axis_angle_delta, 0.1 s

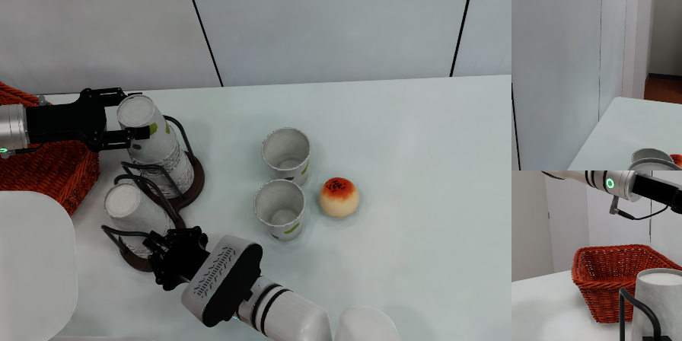R 281 71 96, 49 83 -26, 86 -50 0, 6. L 422 89 195, 31 -89 -34, -94 -33 0, 50. Camera 5 -195 806, 47 16 -87, 7 -99 -15

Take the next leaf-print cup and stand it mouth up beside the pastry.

right position: 0.0 0.0 0.0; rotation: -0.93 0.30 -0.23 0.1; gripper: 0.0
left position: 0.0 0.0 0.0; gripper: 0.6
